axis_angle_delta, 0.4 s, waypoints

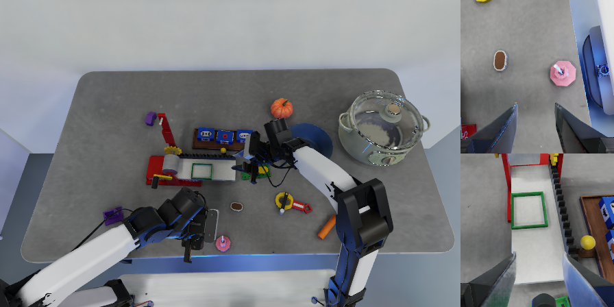R 394 -26 110, 12 76 -64, 99 -16 -1, 39. L 181 62 150, 18 -41 -89, -96 13 -25, 33. Camera -2 3 914, 47 -1 -88, -3 -100 0

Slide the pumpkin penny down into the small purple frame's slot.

right position: -4.5 -1.1 -1.8; rotation: -0.24 -0.58 -0.78 1.9; gripper: 3.8
left position: 0.8 1.0 0.1; rotation: -0.58 -0.54 -0.61 10.4; gripper: 2.5
